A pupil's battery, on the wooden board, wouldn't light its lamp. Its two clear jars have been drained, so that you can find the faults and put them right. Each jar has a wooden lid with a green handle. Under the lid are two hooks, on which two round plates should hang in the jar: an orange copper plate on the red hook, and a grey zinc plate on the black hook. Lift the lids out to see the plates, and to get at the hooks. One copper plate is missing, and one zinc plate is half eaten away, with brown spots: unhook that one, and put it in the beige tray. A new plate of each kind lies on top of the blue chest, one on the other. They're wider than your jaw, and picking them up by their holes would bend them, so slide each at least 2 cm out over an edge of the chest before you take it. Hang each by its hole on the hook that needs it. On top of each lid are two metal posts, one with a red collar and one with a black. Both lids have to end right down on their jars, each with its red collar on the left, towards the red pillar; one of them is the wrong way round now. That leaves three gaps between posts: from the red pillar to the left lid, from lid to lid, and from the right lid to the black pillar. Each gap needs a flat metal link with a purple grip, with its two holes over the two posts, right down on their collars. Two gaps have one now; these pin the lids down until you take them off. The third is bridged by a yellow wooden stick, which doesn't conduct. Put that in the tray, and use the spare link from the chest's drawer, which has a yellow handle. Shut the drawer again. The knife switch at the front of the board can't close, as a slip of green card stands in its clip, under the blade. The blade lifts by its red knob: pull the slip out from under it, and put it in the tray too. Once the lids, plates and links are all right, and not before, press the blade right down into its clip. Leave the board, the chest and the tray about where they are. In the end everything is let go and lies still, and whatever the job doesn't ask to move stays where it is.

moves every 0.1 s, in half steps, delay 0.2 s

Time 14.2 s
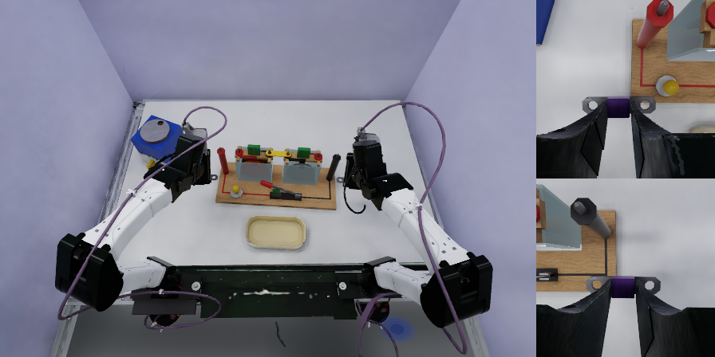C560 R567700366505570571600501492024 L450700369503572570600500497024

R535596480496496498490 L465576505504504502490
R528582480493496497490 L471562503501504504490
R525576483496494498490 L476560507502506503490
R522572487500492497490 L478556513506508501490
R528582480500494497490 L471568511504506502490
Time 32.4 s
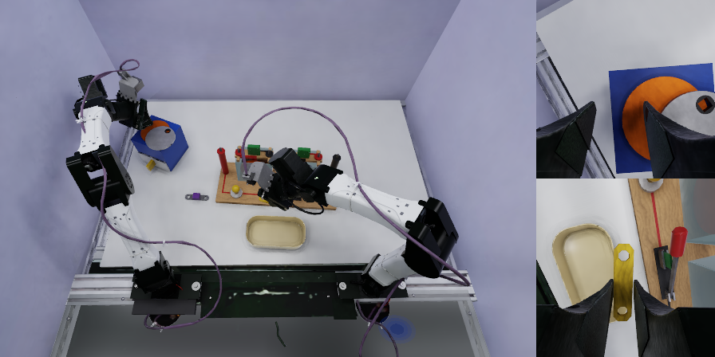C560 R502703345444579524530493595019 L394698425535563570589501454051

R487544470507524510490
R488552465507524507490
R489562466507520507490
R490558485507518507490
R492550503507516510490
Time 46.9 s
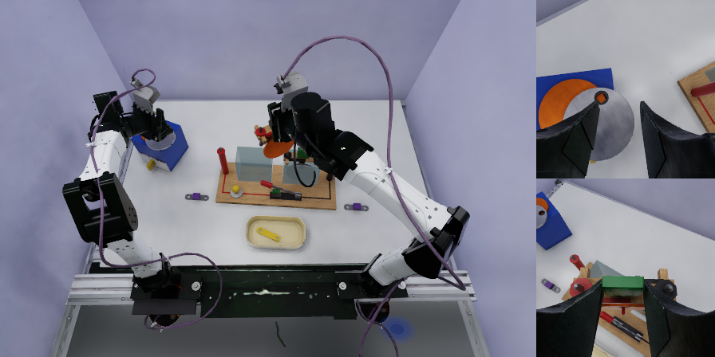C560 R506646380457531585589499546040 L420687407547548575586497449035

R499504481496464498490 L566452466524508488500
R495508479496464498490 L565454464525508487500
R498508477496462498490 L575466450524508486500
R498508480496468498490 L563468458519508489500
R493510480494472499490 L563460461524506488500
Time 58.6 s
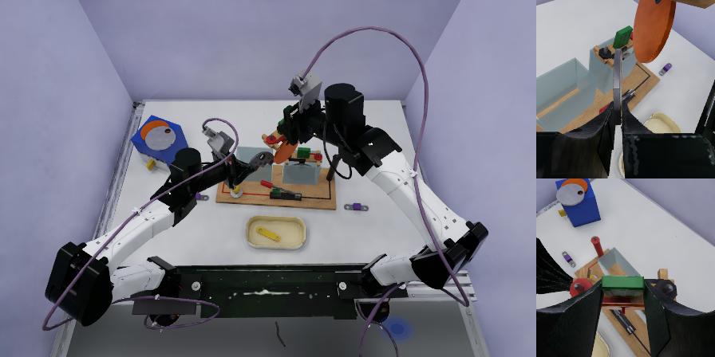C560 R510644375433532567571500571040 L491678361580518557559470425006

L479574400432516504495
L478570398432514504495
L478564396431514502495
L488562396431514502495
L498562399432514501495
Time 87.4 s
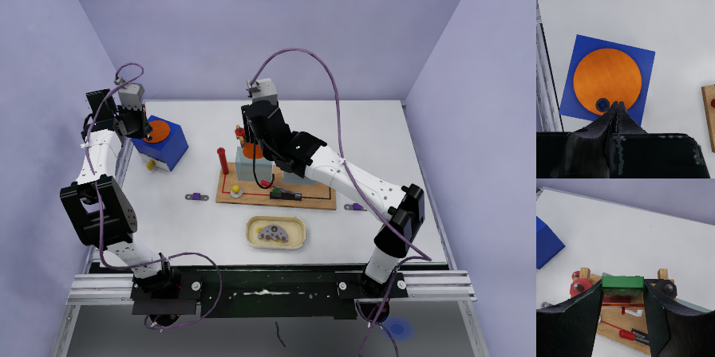C560 R493656387476532592597501525040 L405687408518559579598496481000

R511516505495534493490 L449514528483490507500
R517518503494534492490 L456512521483492507500
R518512505497534492490 L456504528486492508500
R518510502497532492490 L457506523487494506500
R524512496496528491490 L465514512486494505500
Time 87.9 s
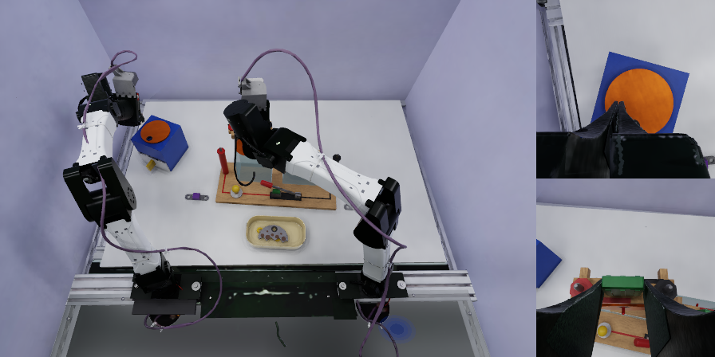C560 R488657390490532594599503510040 L396688419511565575599499487000

R525508494495524489490 L472516505488496504500
R529506492496522488490 L476512504490496502500
R530506491496520488490 L478510503491496504500
R532506490496516488490 L483510500493498505500
R532506490496514488490 L488514496495498503500
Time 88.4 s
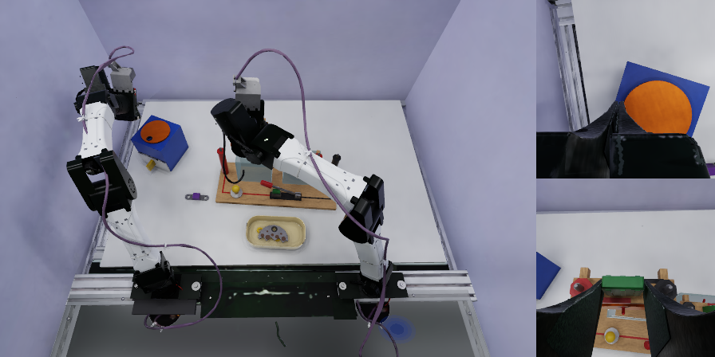C560 R486658392498533595600505501040 L391690423508569572599500490000

R529504489498512487490 L491518494
R529502489499512488490 L493520493
R529502489499512488490 L494520495
R528502490499510488490 L494516495
R523504491498508490490 L494510495
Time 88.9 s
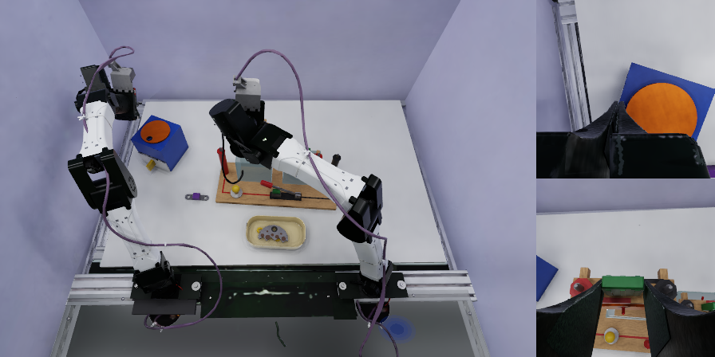C560 R487659392501533594600504498040 L390691424506570571600501491000

R518502495497504492490 L494508495
R512502496498502494490 L494510495
R506502498 L495508496
L495502496
L494498499
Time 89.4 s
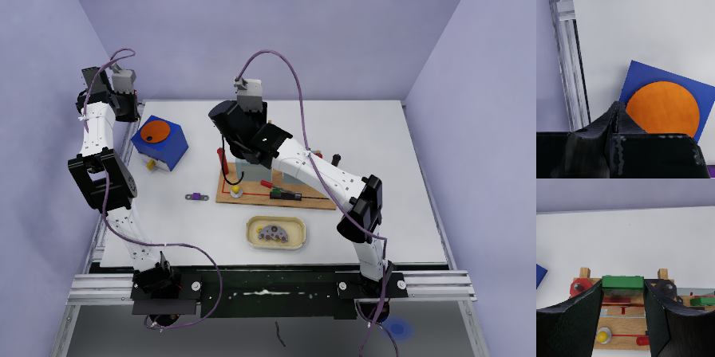C560 R490659391506533594600500494040 L390693423506571570600500491000

L496498498
hold
hold
hold
hold
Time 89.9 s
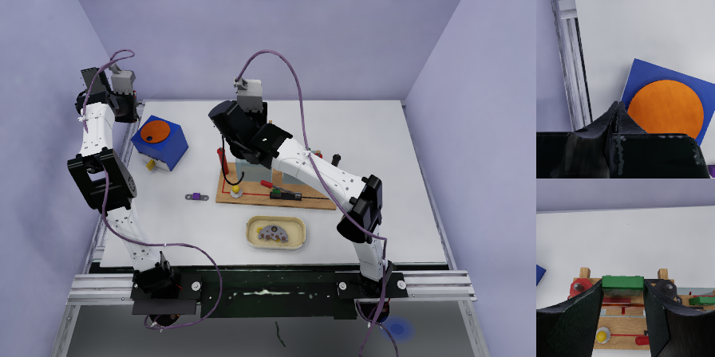C560 R490659391506533594600500494040 L389693423506571570600501491000

R500520500501500502490 L502508499
R500536500 L502518499
R502564499503500505490 L502526499
R503562498507500510490 L503520500
R503542498511500516490 L501510504
R498498501515500521490 L500496507506502501500
R497484502516500523490 L500490507507502503500
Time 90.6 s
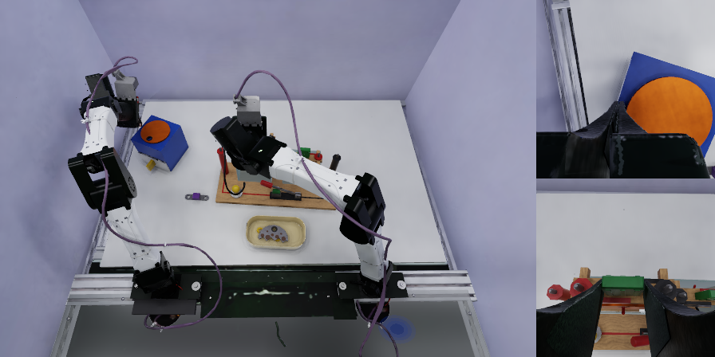C560 R491675390508536593600494494040 L390700422506573568600500491000

R497480502515500521490 L501490504
R500490500513500518490 L502494503
R500494500510500515490 L503494500
R500494500509500513490 L503496498
R502490499509500513490 L505498497
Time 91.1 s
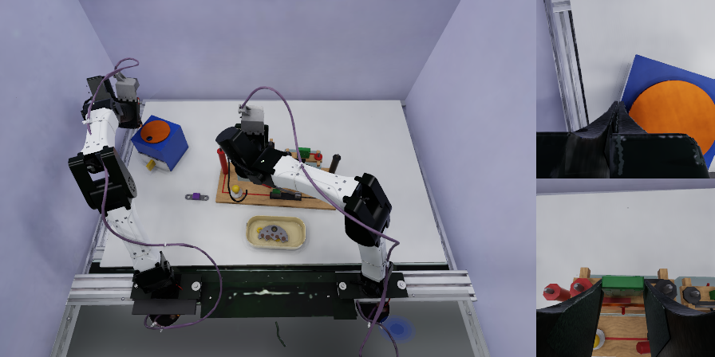C560 R491680390506533594600500494040 L389701423506571570600501490000

R502488499509500513490 L505498494
R503486498509500513490 L505498494
R502486499509500513490 L505498494
R502480499508500511490 L505498494
R502476499508500511490 L505498494
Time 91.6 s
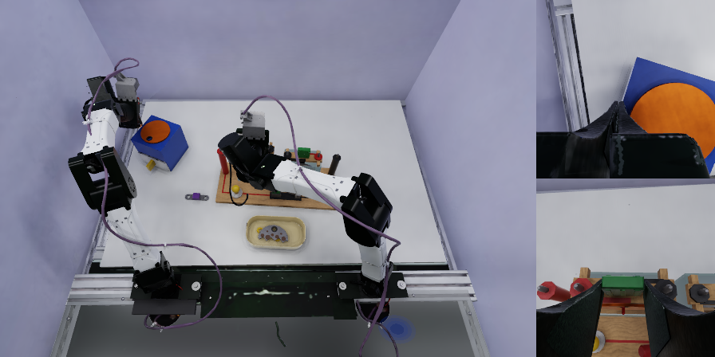C560 R491684390505532595600501494040 L389701423505570571600502490000

R502472499507500510490 L505498494
R503472498507500510490 L505498494
R503474498506500508490 L505498494
R503474498506500508490 L505498494
R503474498506500508490 L504498495
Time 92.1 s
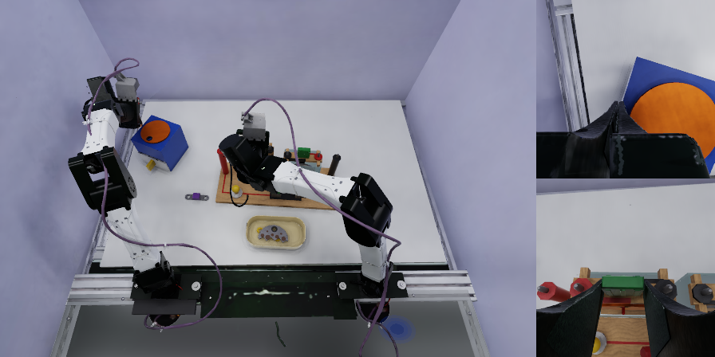C560 R491685390505531595600503494040 L389701423505570571600502490000

R502480499505500507490 L504498495
R500492500 L503498498
L503498498
R498510501
R500512500
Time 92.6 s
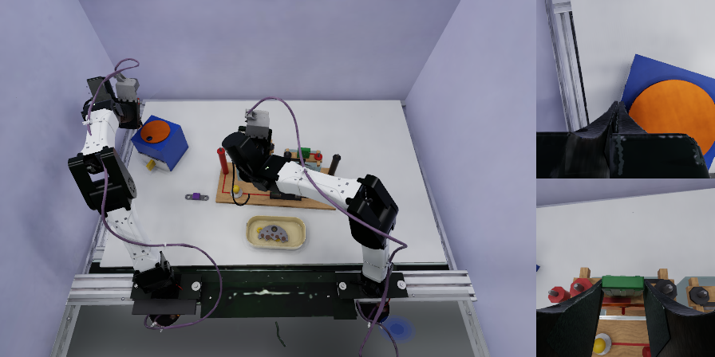C560 R491680390503528596599508494040 L389701422506571570600502490000

R500510500
R500510500
R500510500
R500510500
R500508500
R500508500
R498506501
R498508501
R497518502497500495490 L500498503502500499540
R495530503495500493490 L500498503502500499540
R493542505494500492490 L501500502502500499540
R492552506493500490490 L501500502502500499540
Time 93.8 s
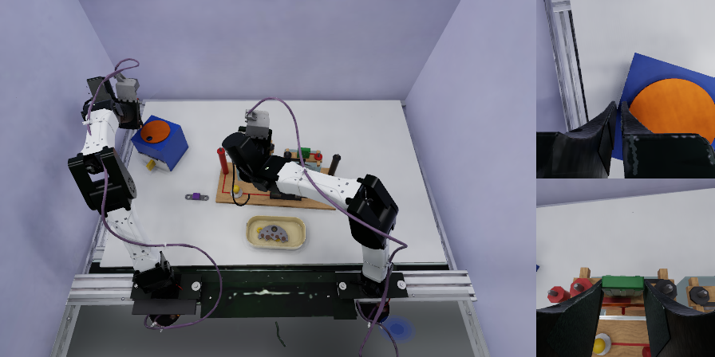C560 R491681390504528596600508494040 L389701422506571570600502490021

R492554506492500489490 L501500502502500499540
R493550505493500490490 L500500503500500500532
R495544503493500490490 L500500503500500500510
R495540503494500492490 L500500503500500500505
R497532502495500493490
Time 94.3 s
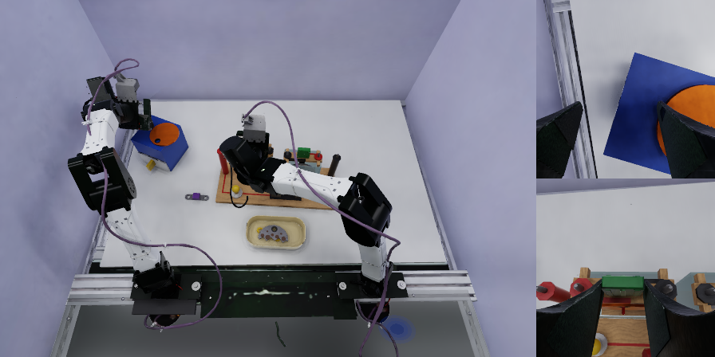C560 R490687390505531595600503494040 L390700422506571570600501490083

R497532502495500493490
R497532502495500493490
R497528502495500493490
R498524501497500495490
R498520501
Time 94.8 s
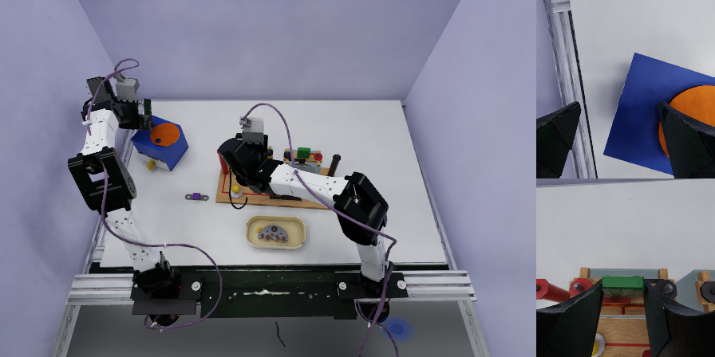C560 R490690391506532595600501494040 L390700422506571570600501490085

R498516501 L506500501
R498514501 L512502499
R498514501 L512502499
R498514501 L508502497
R498512501 L512504496
R498510501 L512502496
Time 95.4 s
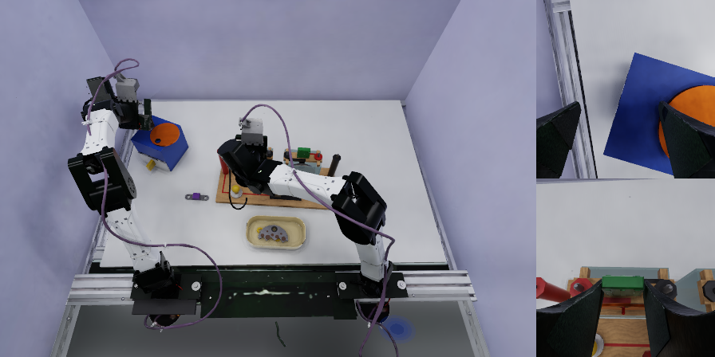C560 R490692391506533594600500494040 L390700422506571570600501490085

R500508500 L510502498
R499504498 L509502496
R499504498 L507502495
R499504498 L507502495
R499504498 L507502495
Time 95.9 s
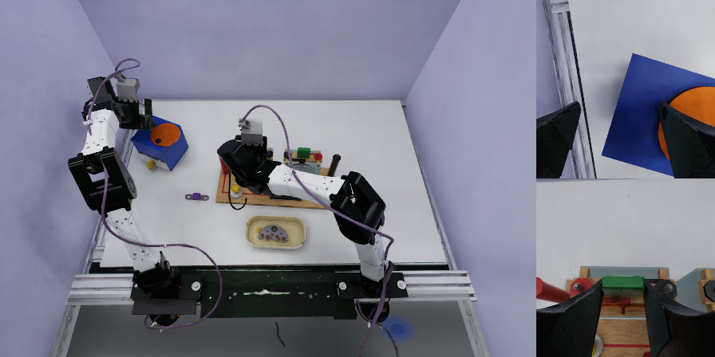C560 R490692391506533594600499493040 L390701422506571570599501490085

R499504498 L507502495
R500504500 L503502498
R500504500
L497502500
R499504498 L494502499
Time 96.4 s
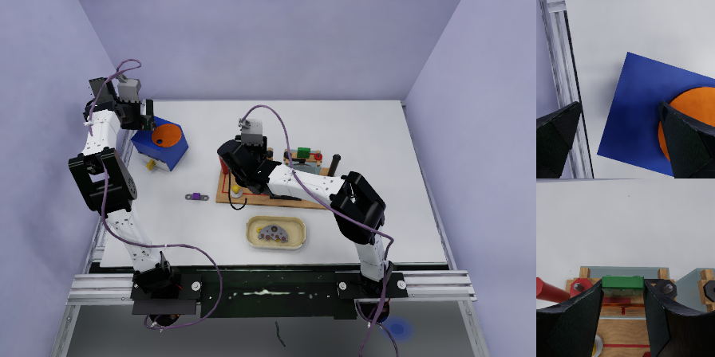C560 R490692391506533594600499493040 L392701422507571570599501490085

R499504498 L494502499
L494502499
L497502500
L497502500
L494502499
L497502500
hold
R500504500499498498516 L497500500500500500464
R500504500499498498516 L497500500500500500464
R500504500499498498515 L497482500500500500474
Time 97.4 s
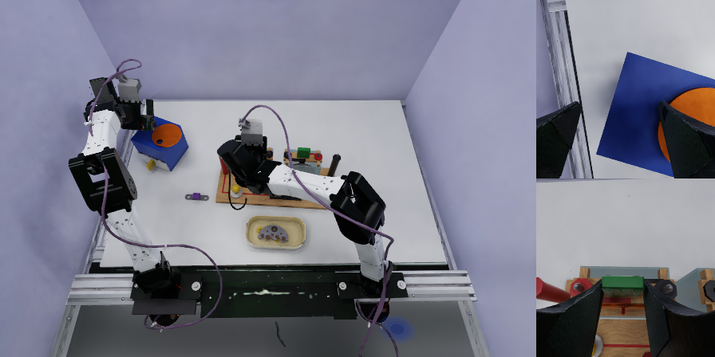C560 R490692391506533594600499493040 L392701422506571570600501490081

L497464500
R499492484 L505444497
R499480467 L511422495
R501462446 L535424488509502499500
R506444428 L560434475513502498500
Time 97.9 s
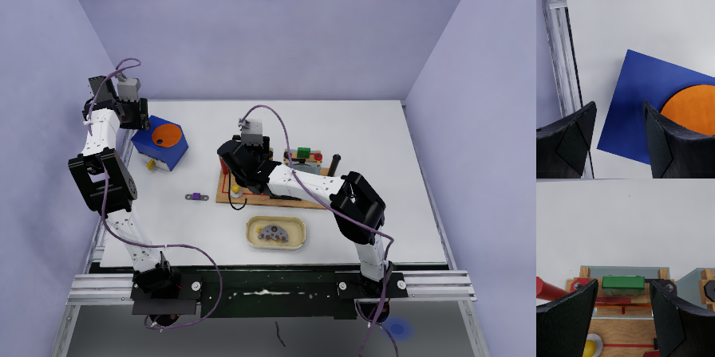C560 R490693391506533594600499494055 L391698421505572569600501491050

R515438441 L562450476510502498500
R537432459503504505500 L570456478515502497500
R556438478506506505500 L566460486518498497500
R569450483505504504500 L575474474517498496500
R561464486 L558472486515498497500
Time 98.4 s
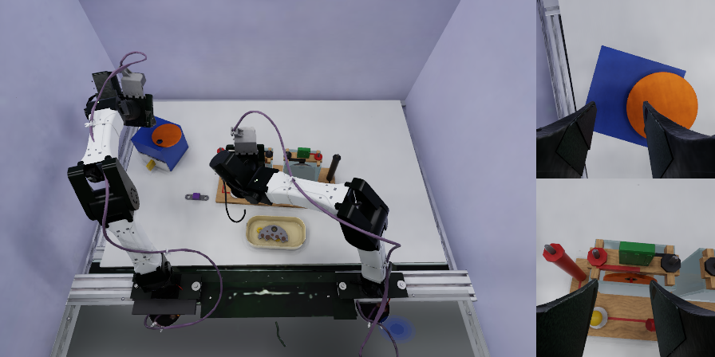C560 R487689380501535594600497500055 L401690416506569572599502490050

R572468491501498502500 L560460492520498498500
R584466490501492502500 L560458492522496497500
R600470486501486502500 L574466480521496495500
R577462492503486505500 L560466488518498497500
R569456491505484507500 L560460492519496496506
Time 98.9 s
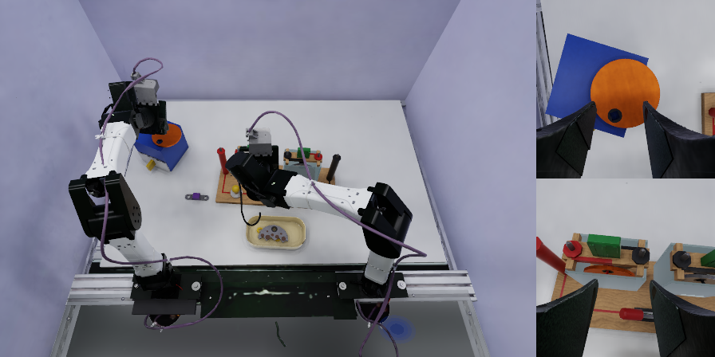C560 R498688376500537593600495501055 L414689408506566575599502490050

R566462490503480505500 L558462491519494496506
R583478483500476500500 L569470481518494495500
R571476487501480502500 L558472486517496496500
R568470486502480503500 L561468489519496496500
R567472485502476503500 L559468490519494496500
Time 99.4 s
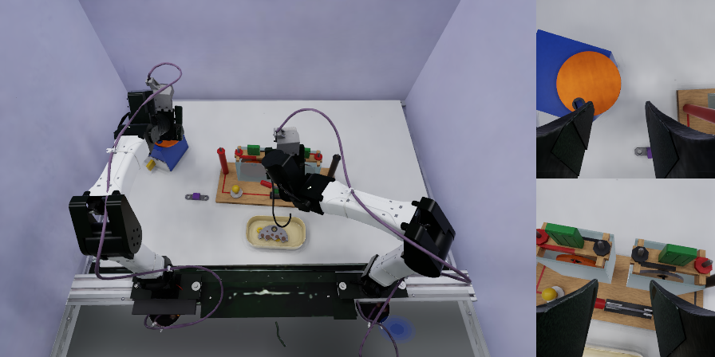C560 R514684374492538592599496510055 L427685402507561579599502490055

R581486480500474500500 L571472482518494495500
R569484483502478499500 L560474488515496494500
R566482478502476499500 L561470489518496495500
R565490474499474496500 L560472492518492495500
R583502471495472493500 L573478486518492495500
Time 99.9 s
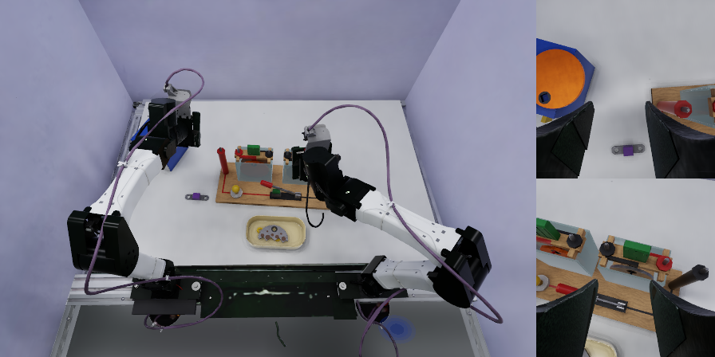C560 R528679371482537591598500520055 L441682397509555583599502488055

R568502475495476493500 L564478490515494494500
R559500473497474495500 L562478491517492493500
R551508469495470493500 L560478492520490493500
R565514467493470493500 L572480488520490493500
R550510470495474493500 L562480491517494493500
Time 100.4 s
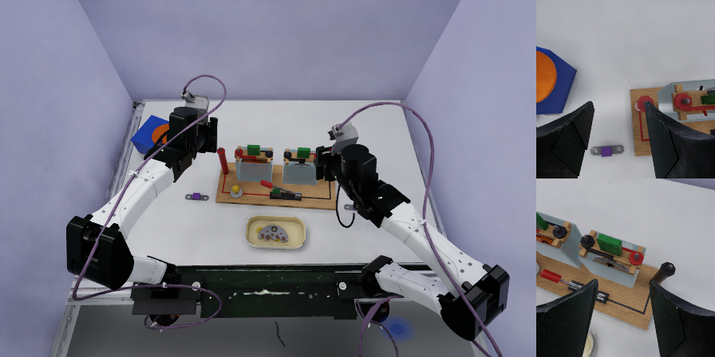C560 R542675369473537589596500529055 L454681392509549587599502489055

R540506470497472495500 L560478495517492493500
R534508469494470495500 L560480495519490492500
R549510468494472495500 L575484492520490493500
R539504472498476497500 L564488494515494494500
R530494469500472497500 L562492498515490494500
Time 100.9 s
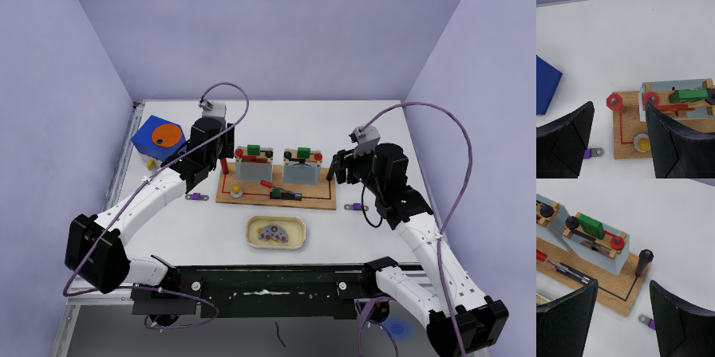C560 R555676366467540585593499537055 L468679387509542590599503489055

R528486470502468499500 L564502501515488494500
R543484470502470499500 L579508498515490494500
R532478475504474499500 L569508498511494495500
R520476476504470499500 L566506500513492494500
R514478475504468499500 L567504502515490494500
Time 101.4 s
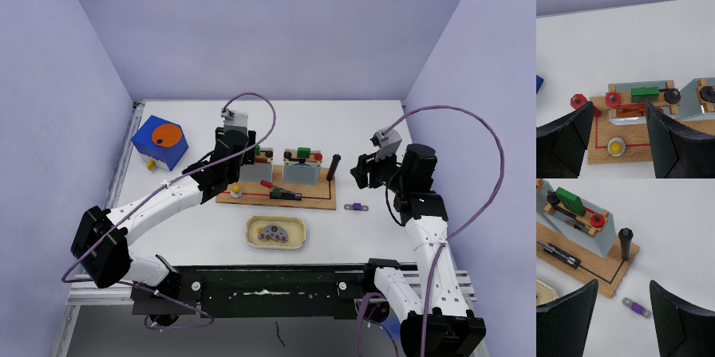C560 R568677363462544581591500542055 L483678383510534594599502489055

R530478477503472500500 L583504500517490493500
R522478480504476499500 L573502500513492494500
R505484479504476499500 L573494503514492492500
R493484480506478501500 L576480508519490489500
R499482481506482501500 L592474506522490487500
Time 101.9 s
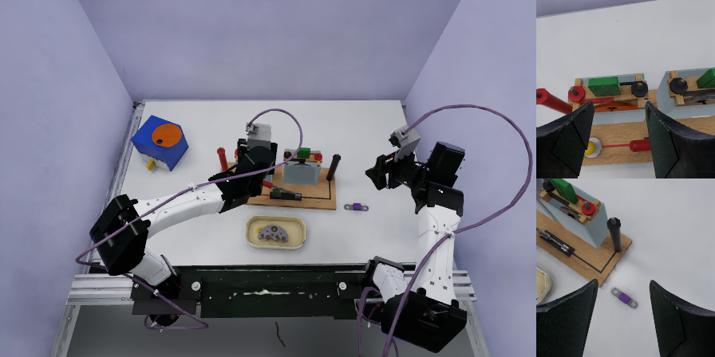C560 R576676361455545577587500550055 L495684379509530595599505489055

R501480487506486501500 L581478504518494487500
R496482488504488502500 L579482501516494489500
R489484491505490504500 L578480504518492487500
R489484491505492504500 L594480502521492488500
R493484493507494503500 L576486500516494491500
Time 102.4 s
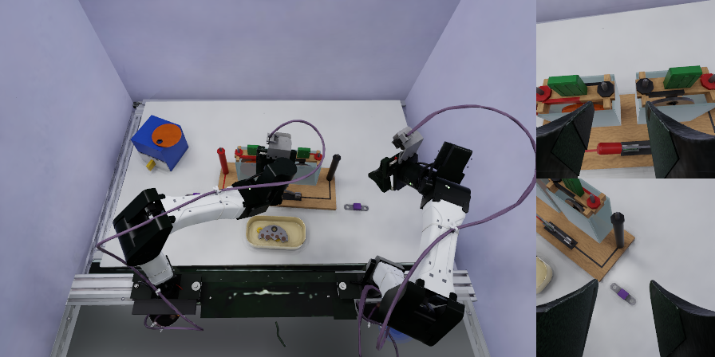C560 R577675360451546574584500555055 L508685377509522597599504490055

R493484493507494503500 L577490498515496494500
R494484495506494501500 L576488500515494494500
R494486495504496502500 L565482506514494492500
R495488496 L555500515511494495500
R498496497 L542514525508496497500
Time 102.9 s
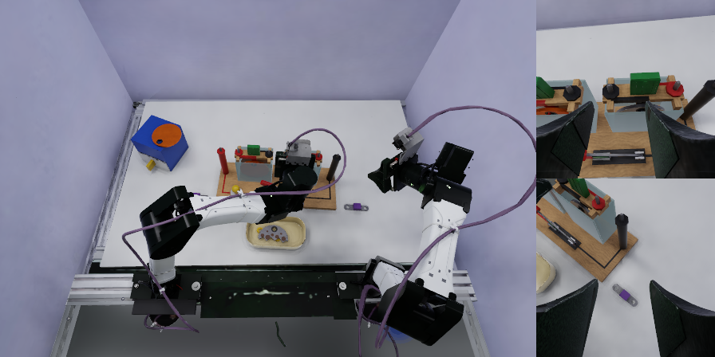C560 R576674359449544574582500557055 L522685376508513599600501492055

L531522541508494497500
L527528545505496497500
R501504502 L516528547505498497500
R501504502 L512514541505498497500
R501504502 L516506537504500495500
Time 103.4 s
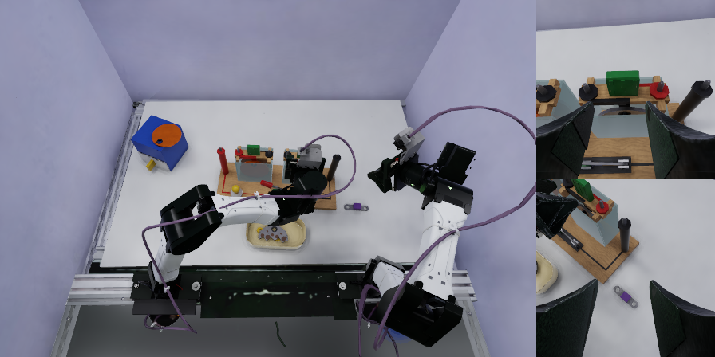C560 R576673359447543574581500558055 L528690378506511599600501494055

R501504502 L521506529
L522510528
L521514529
L521514529
L522512528
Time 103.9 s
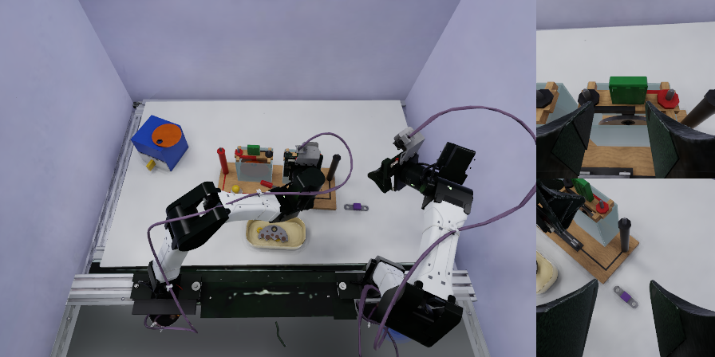C560 R576673359447543574581500558055 L527693382504510599600500496055

L522510528
L522506524
L519504521
L518502519
L517500520
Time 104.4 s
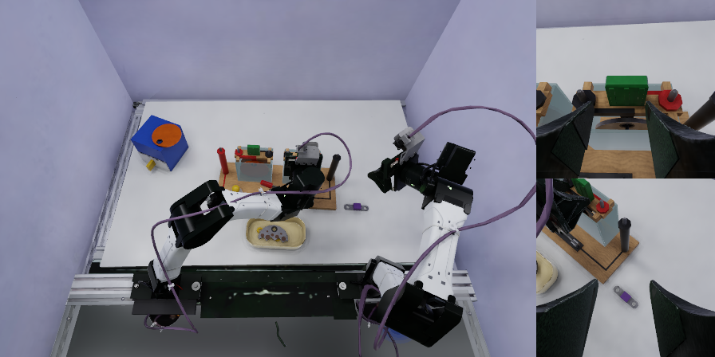C560 R576673359448543574581500558055 L528695384504510599600500496055

L515500519
L515500519
L514502517
L509502509
L507500500
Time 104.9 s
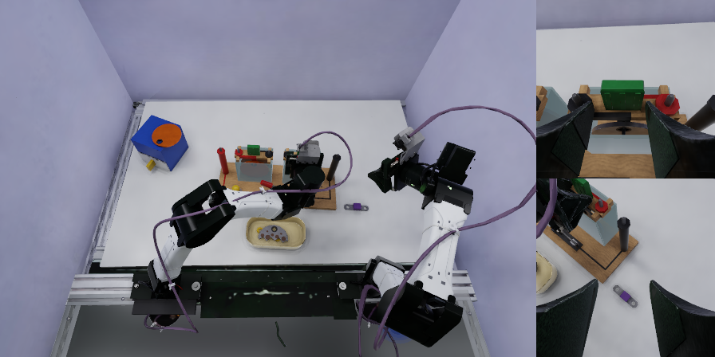C560 R576673359448543574582500558055 L529695386505509599600499496055

L505498497
L505496497
L502496496
L502498496
hold
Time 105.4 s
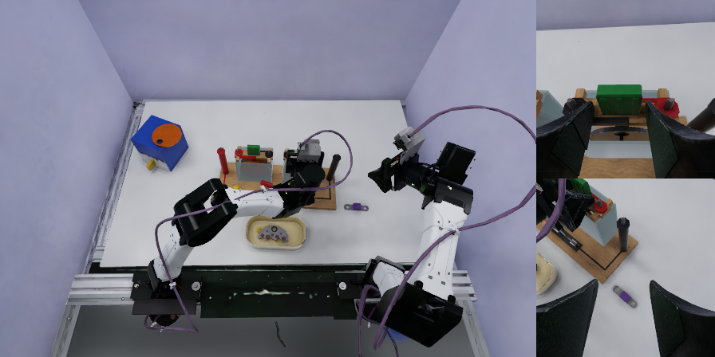C560 R576673359448543574582500557055 L529696387505509599600500495055

hold
L499500498500500500470
L499500498500500500470
L499500498500500500478
L497500500500498500487
L496500501500498500487
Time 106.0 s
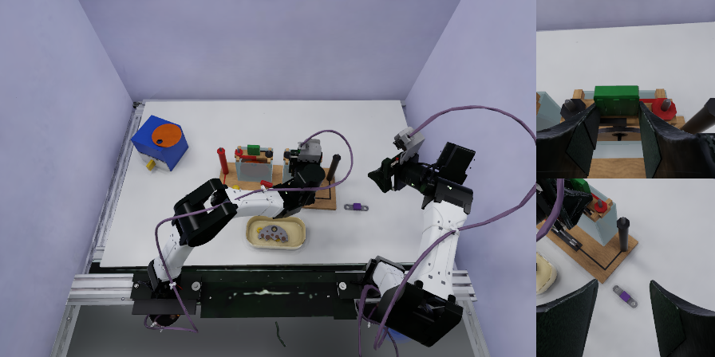C560 R576673359448543574582500557055 L530696387506509599600499494040

L496500501500498500487
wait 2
L497488500
L499472498
L499450498
L499428498500500500490
L496394498
L496364498
L496334498506500491490
L496350498508500487490
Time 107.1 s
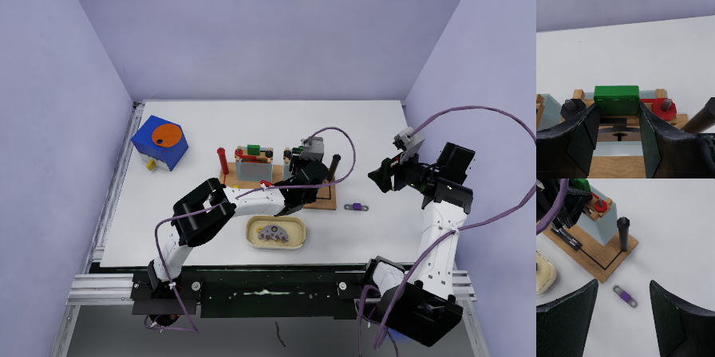C560 R576673359448543574582500557055 L530694387506512599600505494040

L492352496506500488490
L488372494504500492490
L489378495
L488388494505500494490
L485396493504500492490
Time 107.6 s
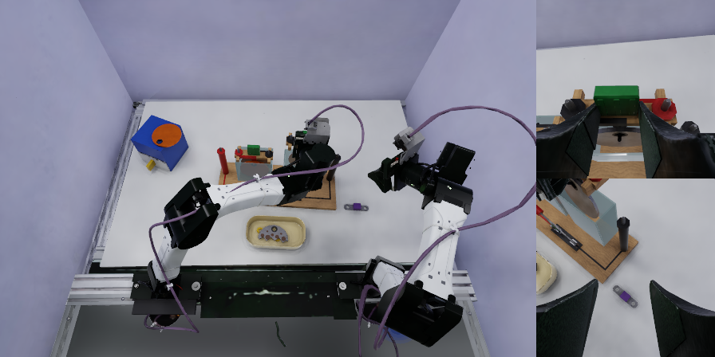C560 R576673359448543574582500557055 L531675388506511599600503494040

L486416490506500491490
L485428493506500491490
L488434494508500490490
L487436495506500488490
L488434494506500488490
